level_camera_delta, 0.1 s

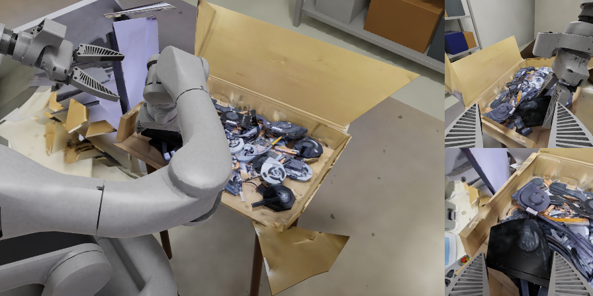R -156 1025 840, -12 93 36, 99 14 -3, 109. L -258 900 910, 88 47 4, 1 6 -100, 119. Camera 1124, 0 79 61, 100 0 0

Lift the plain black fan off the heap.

R501501499500500500459 L523498494502518504499
